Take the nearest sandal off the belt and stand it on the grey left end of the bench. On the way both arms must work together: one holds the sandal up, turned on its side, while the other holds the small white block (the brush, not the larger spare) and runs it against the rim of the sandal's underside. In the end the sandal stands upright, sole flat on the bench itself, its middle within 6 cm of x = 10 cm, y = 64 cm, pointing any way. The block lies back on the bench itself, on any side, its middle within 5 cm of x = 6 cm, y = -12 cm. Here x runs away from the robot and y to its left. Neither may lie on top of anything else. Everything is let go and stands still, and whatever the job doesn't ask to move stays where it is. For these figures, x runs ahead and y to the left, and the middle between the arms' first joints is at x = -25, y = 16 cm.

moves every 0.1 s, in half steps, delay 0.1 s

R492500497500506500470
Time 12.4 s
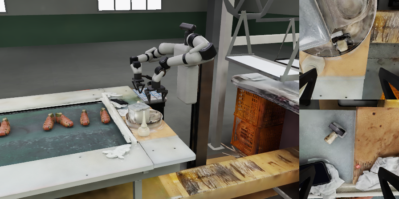C520 R480673757504600497533496406089e514616835 L511663673502600501594498534089e580576642

R482500496500512500470
R470502489497524497483e488486493
R455502488497532497500e482480491
R432496482496542499500
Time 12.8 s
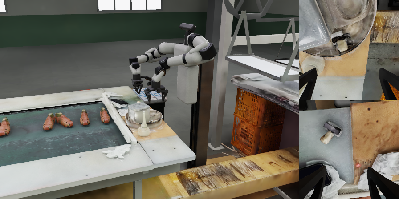C520 R478675755507600495523493403058e513617833 L511663673502600501594498534089e580576642

R423496476495550496500
R426502471494556494500e476510472
R426502471495556492500e472500471
R415494471493556495500
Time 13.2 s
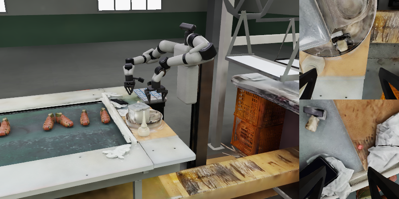C520 R464676750509599490486491401059e509619829 L511663673502600501594498534089e580576642

R414492468492556497500
R422500467493554495500
R424502470494556494500e468502459
R424504470495556492500e464492457
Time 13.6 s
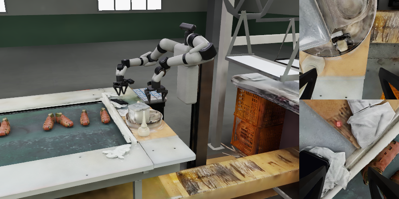C520 R448676744507598482448488416059e504623822 L511663673502600501594498534089e580576642

R416494467493556495500
R417498465491554497500
R426508464491552495500
R434518472493548495500e474504444
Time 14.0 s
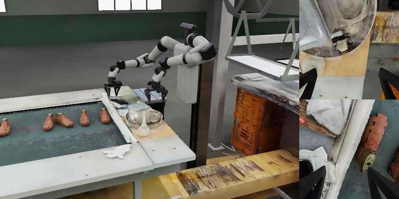C520 R432678738503597477419489443059e498624812 L511663673502600501594498534089e580576642

R441520474495542496500e475496446
R451514478496532499500
R461512477494526498500
R474510484496518499500
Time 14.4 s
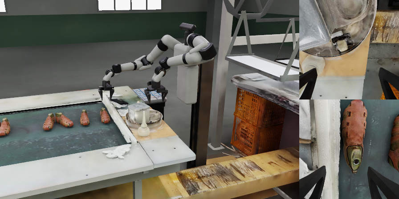C520 R422683734500596473406491467059e494626802 L511663673502600501594498534089e580576642

R479506494498514499500
R484498496497508501500
R489494500
R492496504e496490501
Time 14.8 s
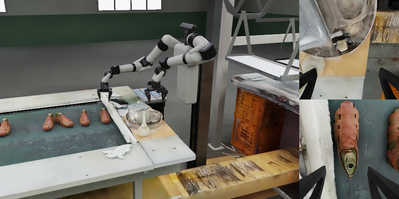C520 R419685732499596472404491474059e494627798 L511663673502600501594498534089e580576642

R494498504
R497496501
R499498504
hold
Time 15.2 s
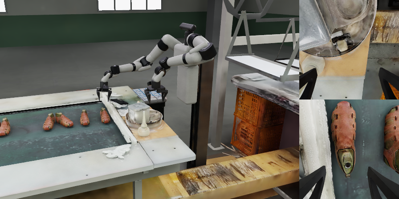C520 R418684732497596472404490475059e493626798 L511663673502600501594498534089e580576642

hold
hold
hold
hold
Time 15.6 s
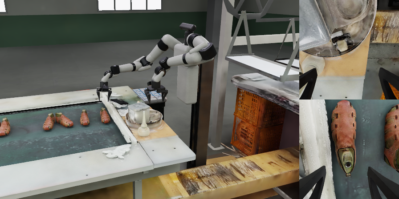C520 R418684733497596472404490475059e493626798 L511663673502600501594498534089e580576642

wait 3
R498510499
R496518499
R496538501
R496550494500496500500
R499560496
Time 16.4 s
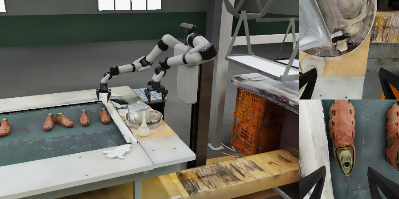C520 R416688733497596472403490476059e493627796 L511663673502600501594498534089e580576642

R503564497
R501554496
R501544496
R499530496
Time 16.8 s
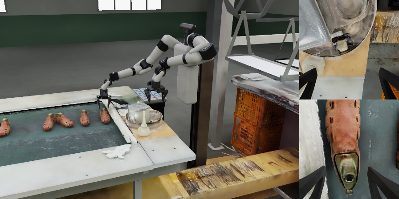C520 R417700733498596472403491476059e494630792 L511663673502600501594498534089e580576642

R499522496
R499510496
R499504496
hold
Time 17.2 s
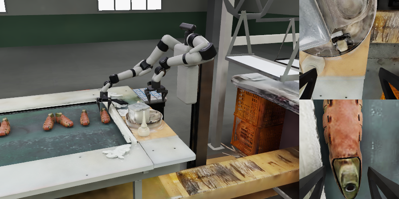C520 R417703733498596472403491476059e494631790 L511663673502600501594498534089e580576642

hold
hold
hold
hold
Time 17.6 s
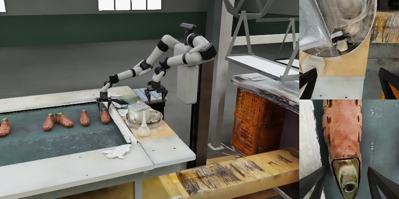C520 R416703733498596472404491475059e494631790 L511663673502600501594498534089e580576642

hold
R502500501500500500460 L494498504504500501500
R500500500500500500460 L486496508508498503500
R500500500500500500460 L476494515514498507500
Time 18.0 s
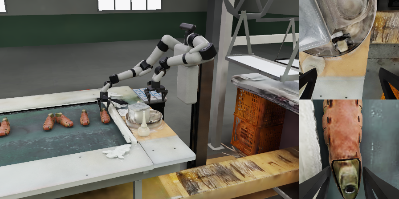C520 R416704733498596472404491475040e494631790 L510662674501600502594498534089e580576642

R500498500500500500466 L470496517518498509500
R500498500500500500466 L461494524526496511500e495494502
R500500500500500500466 L452490527531494514500e493494502
R491494497 L435480532534494519500
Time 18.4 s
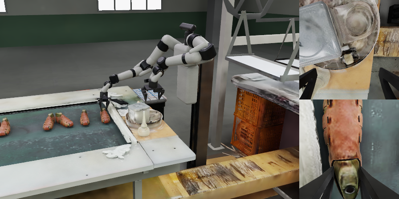C520 R416704733498596472404491475034e494631790 L504661678494598518593499536089e580576641

R481486493 L427478542537494522500
R485460495 L433486544540494519500
R489430494 L437490545543494518500
R491390495 L431486543542494520500
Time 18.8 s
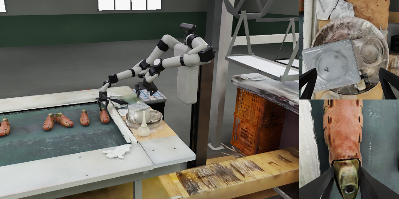C520 R415701732499596473404492475034e493630789 L490657686479588542592502540089e577579640

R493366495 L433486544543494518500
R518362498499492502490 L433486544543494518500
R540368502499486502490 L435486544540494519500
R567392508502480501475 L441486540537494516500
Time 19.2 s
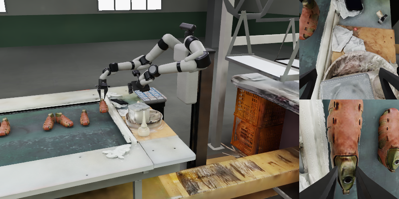C520 R417675731498596471405489472015e492622798 L476653694466569564590503544089e572588639

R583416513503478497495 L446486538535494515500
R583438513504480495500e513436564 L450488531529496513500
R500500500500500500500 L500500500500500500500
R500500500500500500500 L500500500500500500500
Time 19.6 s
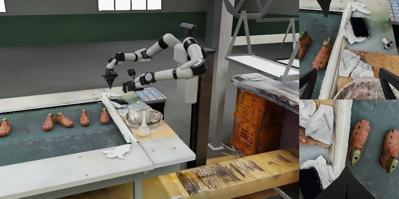C520 R430660731502596471410490459000e493614809 L466651700459552575588502547089e568596639

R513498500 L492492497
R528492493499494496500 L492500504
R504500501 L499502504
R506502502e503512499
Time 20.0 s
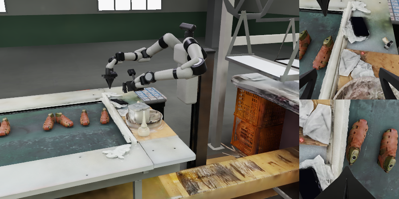C520 R430659731501596471410489458000e493613809 L466650700458552575588502548089e568596639

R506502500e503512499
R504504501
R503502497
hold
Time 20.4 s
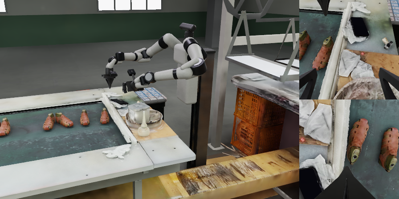C520 R430659731502596471409490459000e493613810 L466650700458552575588502548089e568597639

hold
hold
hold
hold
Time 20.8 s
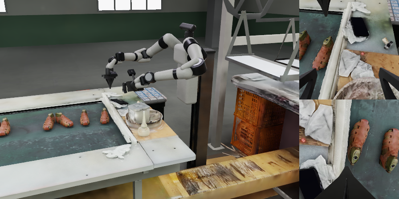C520 R431659731503596471409490459000e493614809 L466651700458552575588502548089e568597639

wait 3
R496512501500500500540
R491524501500502500540
R478552501500506500540
R467572498500508500540e494514475
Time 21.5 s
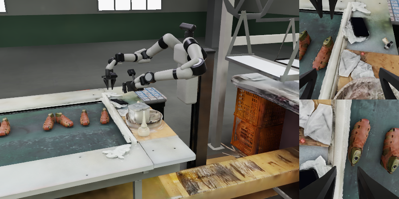C520 R429662731503596472409491460036e493615808 L466650700458552575588502548089e568597639

R465590496500510500528e493518466
R464588493500510500513
R467570490499508502500
R474558490499506502500
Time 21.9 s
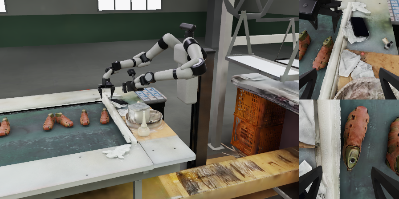C520 R423680732502596473406492468069e492620802 L466650700458552575588502548089e568597639

R482540491
R485526495
R488508498
R492500497
